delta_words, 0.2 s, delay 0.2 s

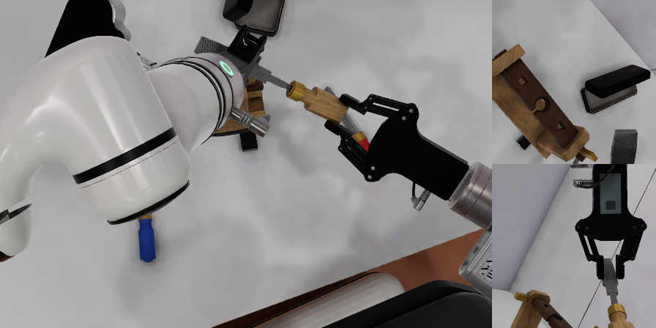R 102 686 181, -85 3 53, 47 -44 77, 25. L -2 630 212, 20 89 41, 47 -45 76, 19. Camera 923, 0 98 18, 100 0 0

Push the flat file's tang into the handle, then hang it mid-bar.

R right 0 tipaway 0 close 25 L right 2 near 2 tipaway 0 close 19
